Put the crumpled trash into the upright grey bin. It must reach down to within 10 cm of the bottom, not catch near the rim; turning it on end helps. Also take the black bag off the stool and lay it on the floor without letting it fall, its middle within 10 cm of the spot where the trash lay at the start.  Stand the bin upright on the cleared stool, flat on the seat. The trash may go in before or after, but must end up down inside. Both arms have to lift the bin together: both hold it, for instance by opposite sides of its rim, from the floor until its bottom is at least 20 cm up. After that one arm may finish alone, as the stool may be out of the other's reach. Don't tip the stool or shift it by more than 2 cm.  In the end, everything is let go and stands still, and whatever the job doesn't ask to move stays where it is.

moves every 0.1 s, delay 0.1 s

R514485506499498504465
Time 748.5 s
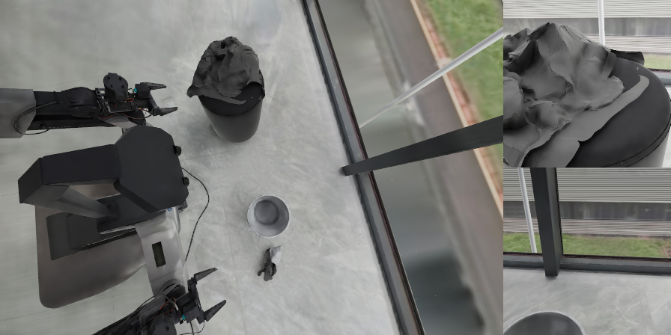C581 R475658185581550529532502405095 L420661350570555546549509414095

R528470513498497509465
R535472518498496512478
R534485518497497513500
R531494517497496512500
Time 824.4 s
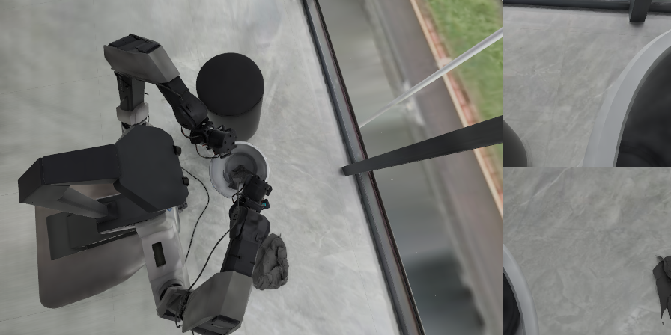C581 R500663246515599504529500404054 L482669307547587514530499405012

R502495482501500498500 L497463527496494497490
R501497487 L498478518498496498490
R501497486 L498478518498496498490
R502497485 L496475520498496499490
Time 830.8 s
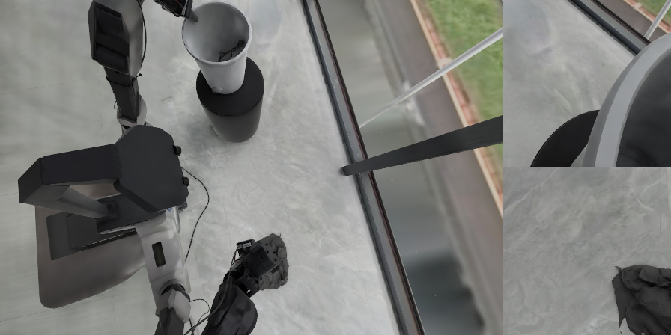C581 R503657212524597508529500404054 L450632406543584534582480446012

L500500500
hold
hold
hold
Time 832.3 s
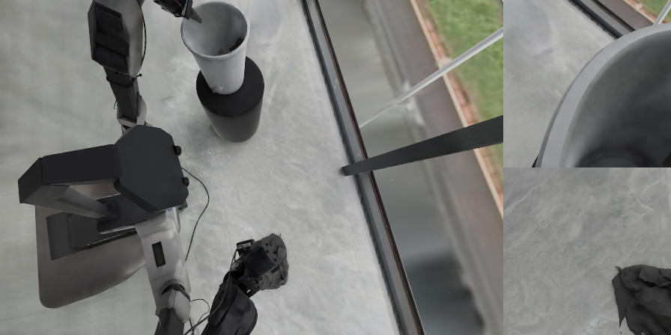C581 R503657212524597508529500404054 L449631404542584533581480446045

L488460497504499500500
L487459497508498501500
L489462497512497501500
L492465497515497501500
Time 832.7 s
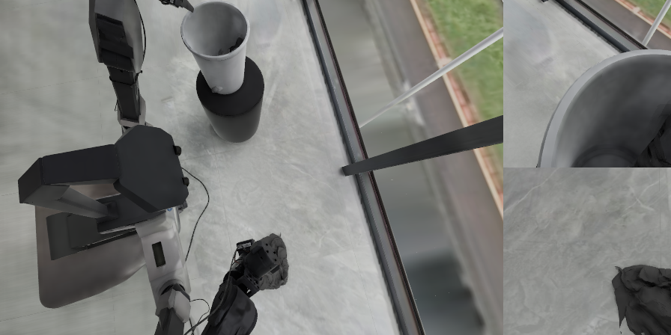C581 R503657212524597508529500404054 L446617402542582538581484444045

L496467494517498502500
L499465490519500503500
L500477492512500502500
L499490496505500501500
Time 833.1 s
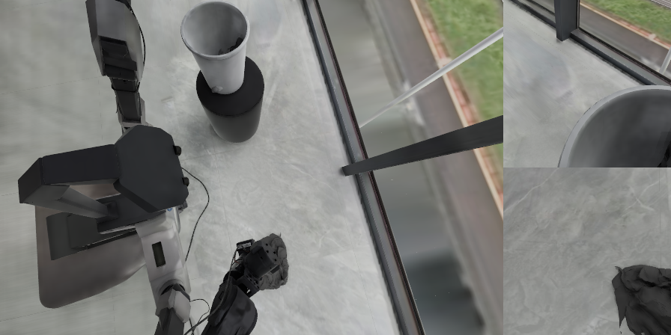C581 R503657212524597508529500404054 L445605399540573555582498443045

L499498501
L498500502
L498500502
L498500502
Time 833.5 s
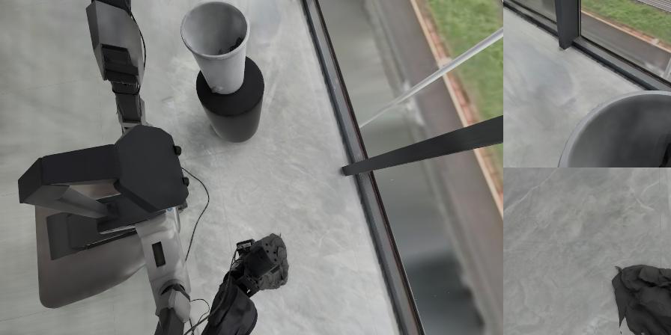C581 R503657212524597508529500404054 L445604399540573556582499443045

L499500502
hold
hold
hold
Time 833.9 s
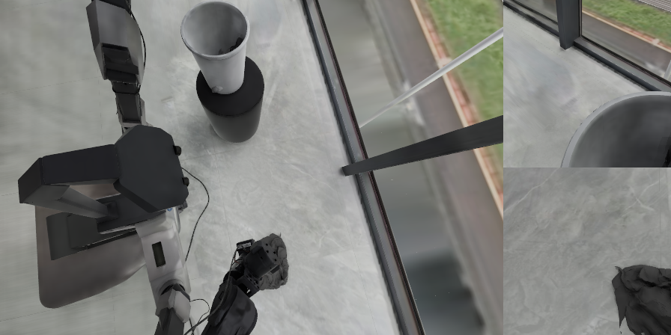C581 R503657212524597508529500404054 L445604399539573556582499443045

hold
hold
hold
hold
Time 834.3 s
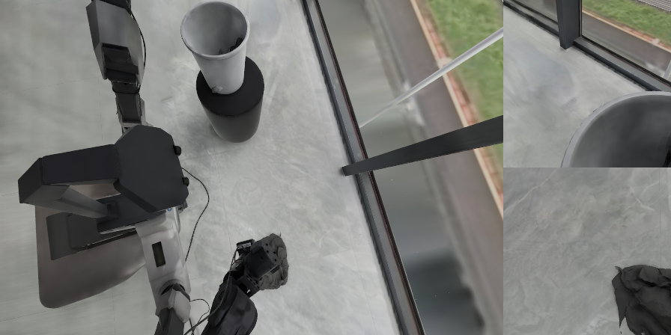C581 R503657212524597508529500404054 L445604399539573556582499443045

hold
hold
hold
hold
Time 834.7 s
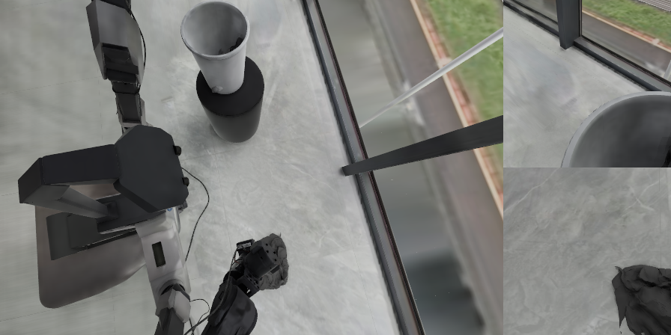C581 R503657212524597508529500404054 L445604399539573556582499443045

hold
hold
hold
